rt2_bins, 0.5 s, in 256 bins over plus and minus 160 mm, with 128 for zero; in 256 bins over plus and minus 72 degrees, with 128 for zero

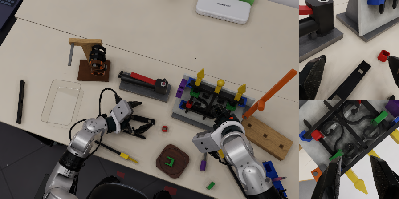R 359 -138 203, 67 24 -70, 34 74 58, 38. L 334 74 49, 64 -69 -34, -69 -71 14, 82. Camera 75 -34 922, 34 12 -93, 32 -95 0

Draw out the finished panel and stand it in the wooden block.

0 148 154 150 76 137 156 133 128 128 128 128 128 128 0
